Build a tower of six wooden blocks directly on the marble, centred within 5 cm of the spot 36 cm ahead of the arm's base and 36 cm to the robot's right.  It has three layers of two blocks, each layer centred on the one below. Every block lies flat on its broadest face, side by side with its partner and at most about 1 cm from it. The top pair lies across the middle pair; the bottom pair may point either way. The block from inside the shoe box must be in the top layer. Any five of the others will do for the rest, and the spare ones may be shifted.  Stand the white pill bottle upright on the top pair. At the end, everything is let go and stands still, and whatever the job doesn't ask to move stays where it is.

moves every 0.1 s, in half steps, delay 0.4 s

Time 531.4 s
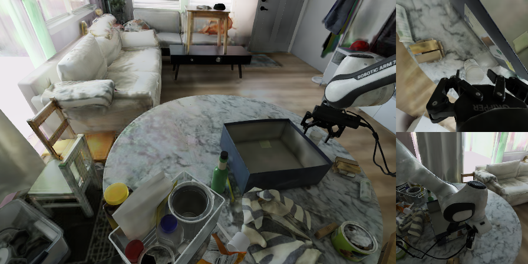C539 R631632408500600500415500553071e641503308

R498500500500500502460
R498500500500500500460
R498500500500500500460
hold
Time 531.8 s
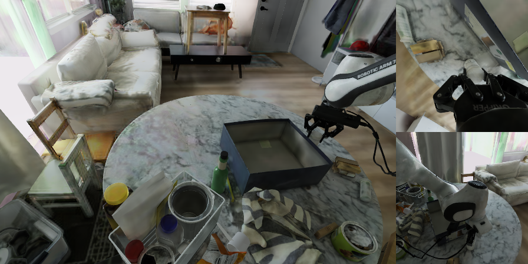C539 R631632408500600500415501553046e641503308

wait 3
R498492498
R501482496
R513452476
R526422456
R542410437
R555410418
R557422408
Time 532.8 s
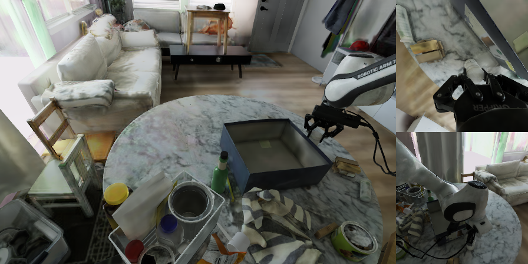C539 R631631408501600499415501553046e641502307

R561444399
R562460395
R562472395
R556476404
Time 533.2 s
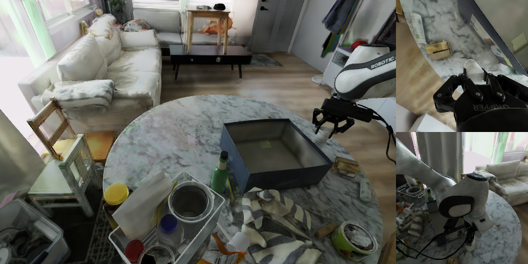C539 R637620403502600499416502554046e641496300

R549476416505496505490
R539478431505496503490
R528480447507496504490
R521492458507498504490
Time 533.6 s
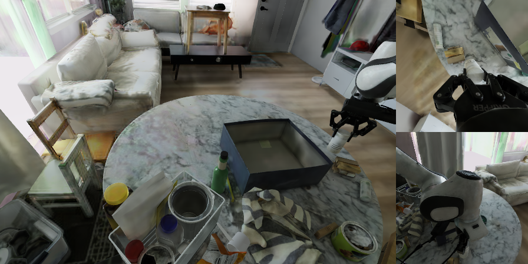C539 R646617391502600497416503554046e643490291

R515502466507498504490
R514508472507498504490
R511506478507496504490
R508506483508496502490
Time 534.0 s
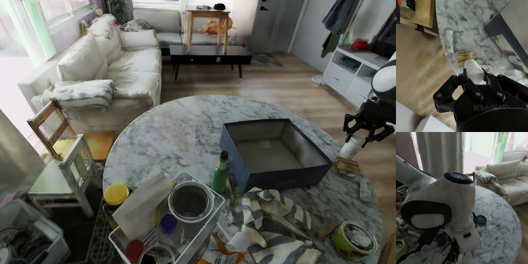C539 R651615383501600496416503554046e643487285

R507506487508498502490
R504508489508498502490
R506508489508498502490
R506508489508498502490
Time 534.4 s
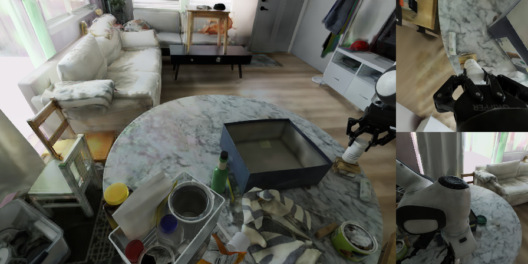C539 R652617380501600496416503553046e643486284

R506504491508498502490
R506500493508498502490
R505498495506498501490
R505496497506498501490
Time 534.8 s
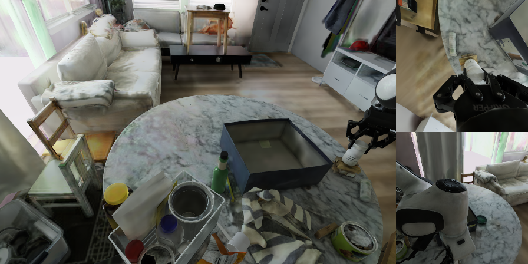C539 R652619379501600497416503553046e643486284

R505496497506498501490
R505496497506498501490
R505496495506498501490
R503496495
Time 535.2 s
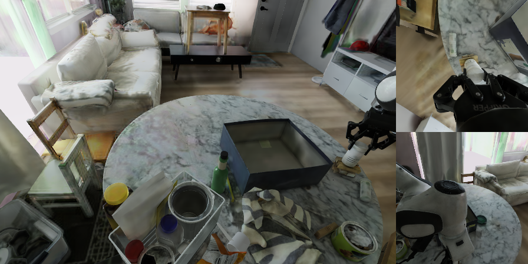C539 R652619379501600497416502554046e643486284

R501494494
R501494496
R500496498
hold
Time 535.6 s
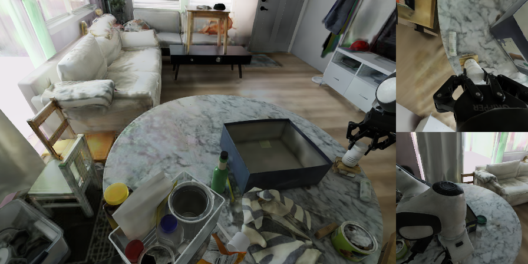C539 R653620379501600499415501553046e643486284

hold
hold
hold
hold
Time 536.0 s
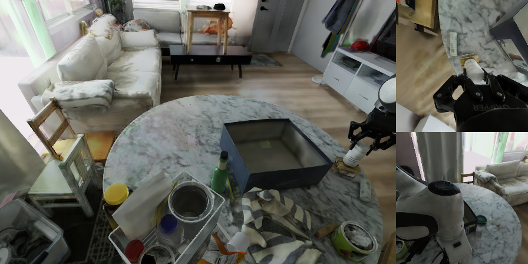C539 R653619378500600500415500553046e643485282

hold
hold
hold
hold
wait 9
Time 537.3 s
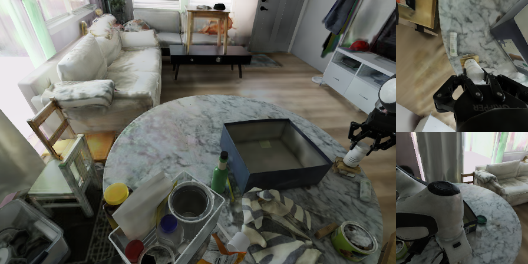C539 R653619378500600500415500553046e643485283

R499502504
R499508504
R499508504
R500506502
R500504502500500500540
R500500502500500500540
R500500502500500500540
R500500500500500500534
R498502500500500500526
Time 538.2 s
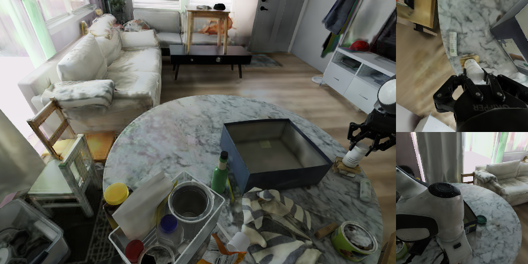C539 R653620378500600500415500553046e643486283

R498502500500500500517
R498502500500500500508
hold
hold
